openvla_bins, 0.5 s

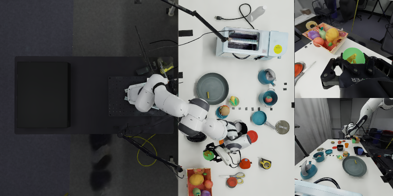R 432 417 1859, -64 45 63, -58 -81 -1, 77. Camera 1992, 2 -1 -100

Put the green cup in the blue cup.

133 103 50 163 155 107 107
